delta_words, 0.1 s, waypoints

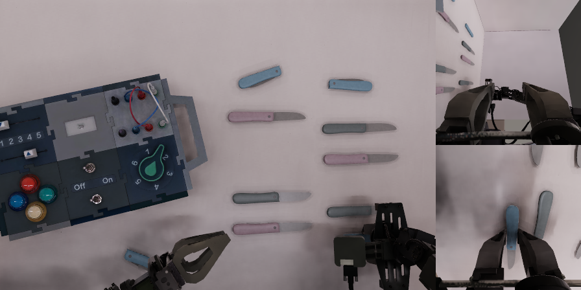R 388 831 -108, 1 100 1, -4 -1 100, 19. L 75 651 -82, 85 -1 53, -1 -100 0, 44. Camera 844, 11 99 9, 99 -11 0

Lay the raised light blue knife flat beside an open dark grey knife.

R left 1 near 3 tipleft 1 close 19 L right 0 tipaway 0 open 1
